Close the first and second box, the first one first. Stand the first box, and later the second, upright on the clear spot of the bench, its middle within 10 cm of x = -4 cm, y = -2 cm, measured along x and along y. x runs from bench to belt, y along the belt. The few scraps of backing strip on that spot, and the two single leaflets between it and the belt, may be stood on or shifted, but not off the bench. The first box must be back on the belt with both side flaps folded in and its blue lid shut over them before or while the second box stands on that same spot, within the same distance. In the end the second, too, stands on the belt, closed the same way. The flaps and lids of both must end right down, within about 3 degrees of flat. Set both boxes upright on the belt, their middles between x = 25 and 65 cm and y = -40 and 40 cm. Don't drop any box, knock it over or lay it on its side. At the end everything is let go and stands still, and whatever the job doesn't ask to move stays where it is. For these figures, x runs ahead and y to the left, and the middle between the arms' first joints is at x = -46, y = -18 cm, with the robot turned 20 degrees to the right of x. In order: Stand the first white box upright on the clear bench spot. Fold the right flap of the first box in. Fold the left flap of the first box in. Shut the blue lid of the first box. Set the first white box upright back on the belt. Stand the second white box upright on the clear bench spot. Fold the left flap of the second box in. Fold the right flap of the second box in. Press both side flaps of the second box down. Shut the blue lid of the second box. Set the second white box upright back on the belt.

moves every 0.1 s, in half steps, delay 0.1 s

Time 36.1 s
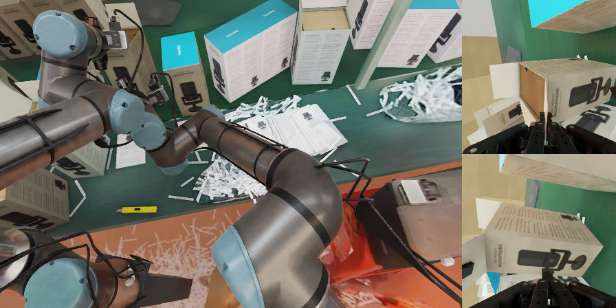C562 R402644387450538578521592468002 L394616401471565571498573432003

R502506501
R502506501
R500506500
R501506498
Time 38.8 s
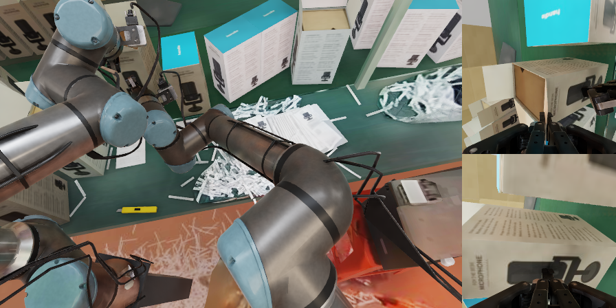C562 R409646387451538578521592468002 L409611387463569562508569428003

R582496329 L578494328477486499497
R568496314 L561496316473490499497
R557498304 L550498306468494496497
R552496300 L543500301464496494497
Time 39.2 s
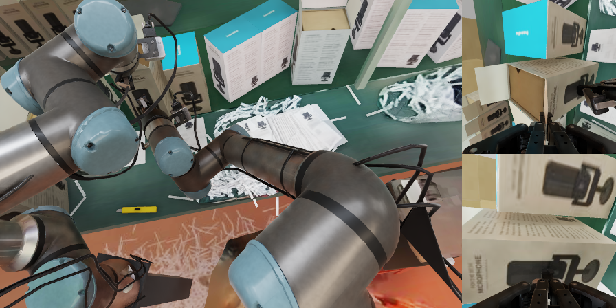C562 R420646367451538578521592468002 L420610367460575553513562423003

R550496306 L543504308460498493497
R552496313 L543506314460498493497
R552496332 L544514331458500494497
R552496349 L545520346460500495497
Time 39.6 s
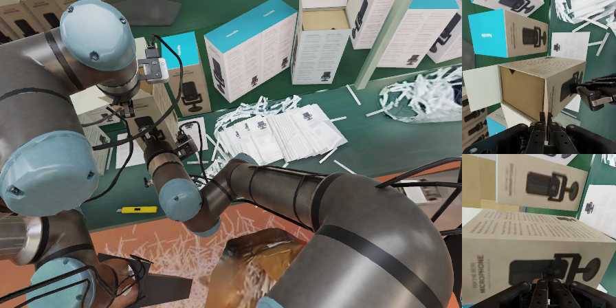C562 R426646343450539578521592468001 L426610344462583540516549414003

R547496377 L541526370460500495497
R542494398 L536532392462500494497
R533494425 L528534416466500495497
R525494445 L521536435468500496497
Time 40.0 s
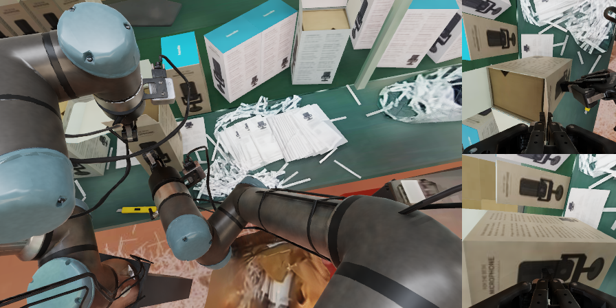C562 R431646327450539578521592468001 L431613328464590526517533407003

R516496463 L515536454472500497497
R509496478 L509538467476500496497
R506496483 L505530478482500498514
R503494484 L503524486488500498500
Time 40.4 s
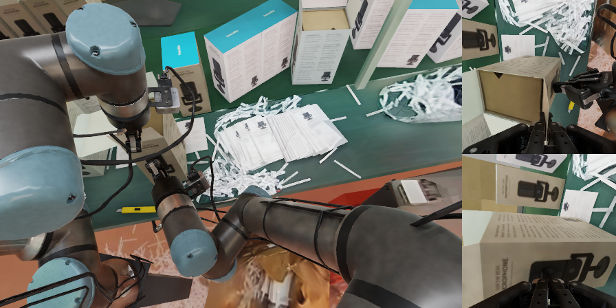C562 R434646322450539578521592468001 L433617322466593515518522404003

R502490475 L501516492492500499522
R501488465 L500512494496500501522
R500488462 L499508497497500501532
R499488460 L499506497499500502523
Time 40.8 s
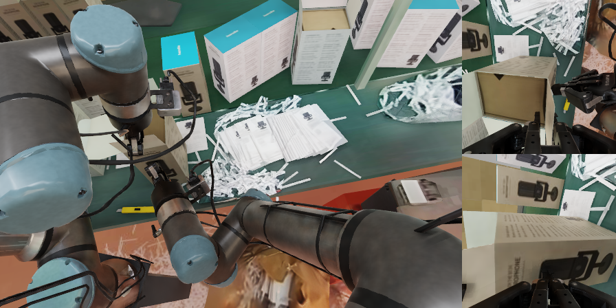C562 R434645319451538578521592468001 L433619321467594511518518403019

R499492470 L498504499499500502519
R500494481 L498504499499500502515
R499496489 L498504499499500502507
R499498496 L498504499
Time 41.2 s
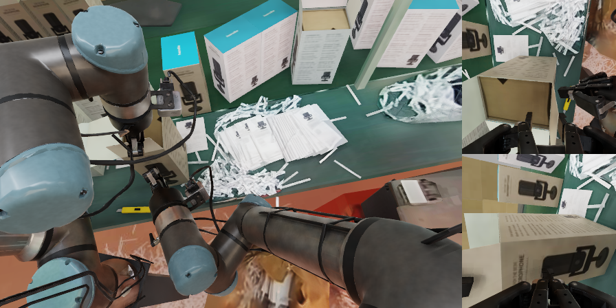C562 R434644315451538578521592468001 L433619320467594511518518403040

L498504499
L498504499
hold
hold
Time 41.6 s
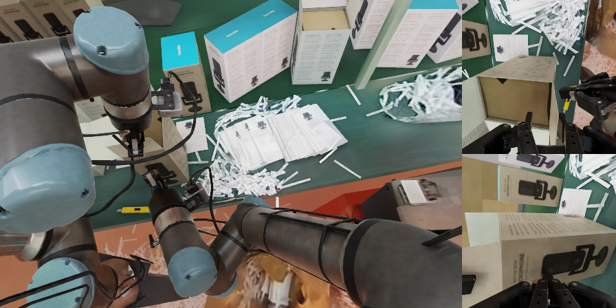C562 R434644314450538578521592468001 L433619320466594511518518403040

hold
hold
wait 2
R492498497501500503498 L496500507494502479524
R485496495 L493500515486502460524
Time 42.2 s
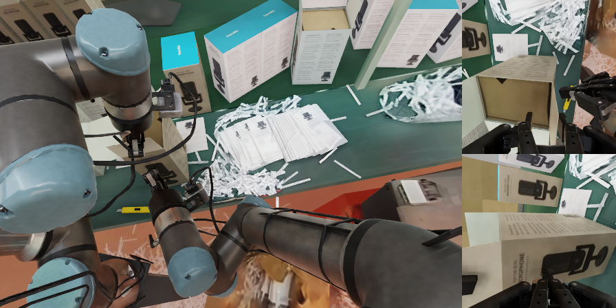C562 R434644314451538578521592468001 L433620320466594511517518403040

R463492490505502504499 L487502532482504441540
R444492485507502504498 L484502547477506429540
R425490479509504505498 L481516570483504444538
R409486476509504505499 L479530588488504460524
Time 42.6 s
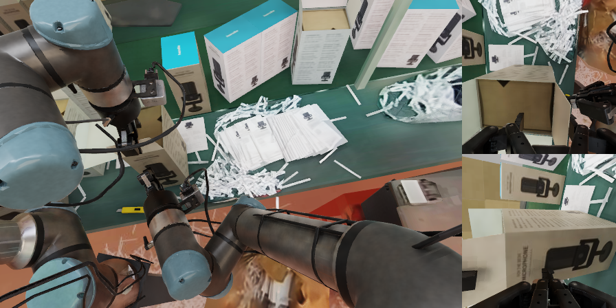C562 R430642314450536579519593469001 L432621323486599504519506402068

R399486473511504506498 L484550581495502477515
R392484470511504506499 L486564567497502489507
R396486470511504506499 L491554547500500494500
R400486471511504506499 L494540532
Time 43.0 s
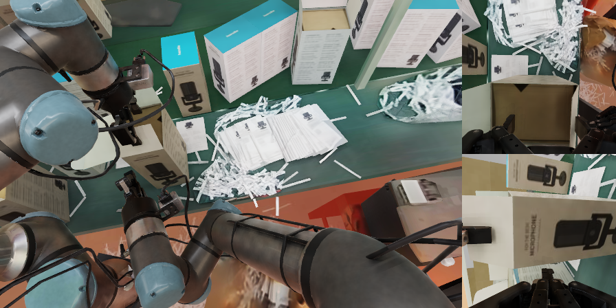C562 R419640311451531581516595473001 L430625333499600500518500402087

R420490475509502505498 L495492522
R435494480507502504499 L497448516
R454498499 L497398514
R469502517 L498362512
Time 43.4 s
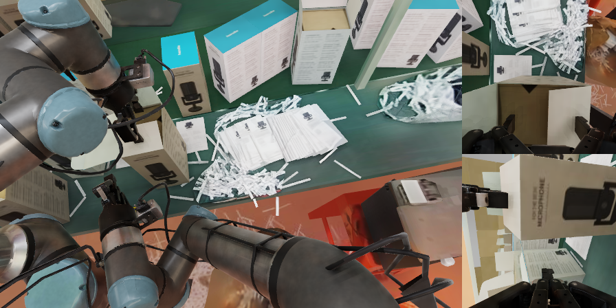C562 R408638308451527583514596477001 L429626336500600500518500402087

R477504543 L491384547
R480504565 L483416583
R483506570 L482460593
R485506569 L482496591
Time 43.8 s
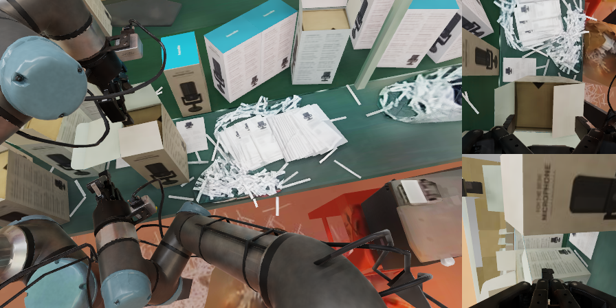C562 R405638312451526583513597478001 L429613341500600500518500402087

R487502551 L488530561
R489498532 L493556534
R488490517 L504552480
R487482508 L511544434
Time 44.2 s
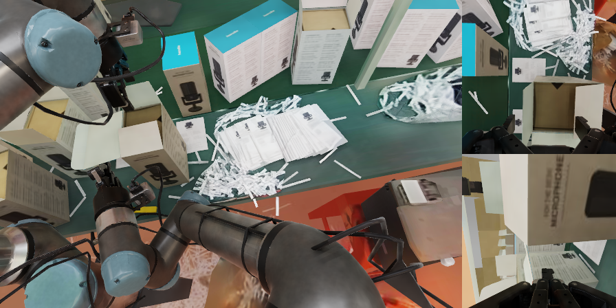C562 R403637318451526583513597478001 L427615349500600500518500402087

R487476502 L515538417
R485470499 L516534415
R488466498 L511538434500500500469
R490464499 L509542454500500500469
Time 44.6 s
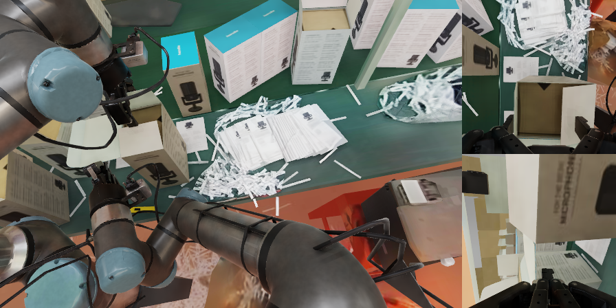C562 R402635319451526583513597478001 L428620341500600500518500402087

R492466497 L505544472500500500460
R494468498 L503544484500500500460
R494468498 L503538492500500500465
R496468499 L501534496500500500482
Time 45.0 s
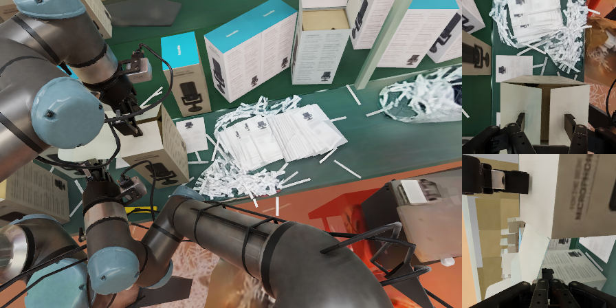C562 R401631319451526583513597478001 L429625336499600500518500402056

R496466499 L500522500501500498490
R498464499 L500514500501500498495
R502458501 L504484501
R506454500 L508456503
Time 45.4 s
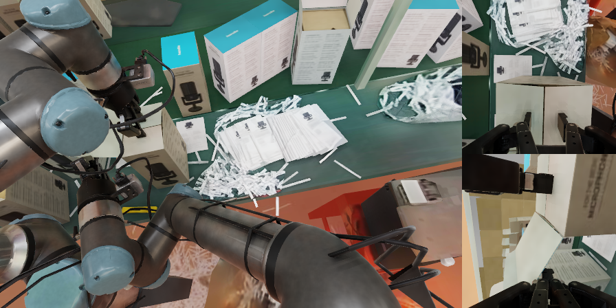C562 R401627319451526583513597478001 L429628336500600500518500402043

R512450502 L510412501
R518448504 L513374504
R526450504 L510346501
R532452506 L505328497
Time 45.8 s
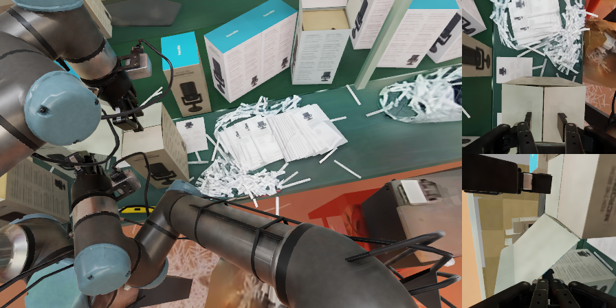C562 R402621319451526583513597478001 L430620336500600500518500402042

R538454506 L496330494
R542458508 L489338490
R544464508 L468374487
R544470508 L449406483
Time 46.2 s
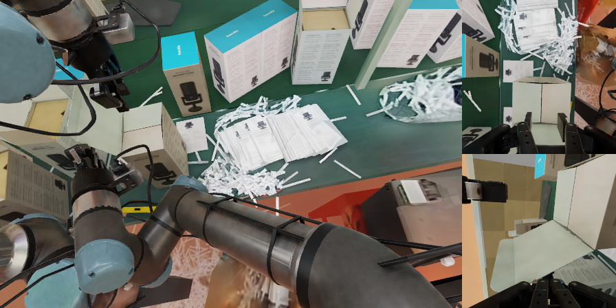C562 R406616320451526583513597478001 L430600336500600500518500402042

R538478506 L434438482
R534482505 L428458482
R524488504 L444474485
R514492503 L461484489
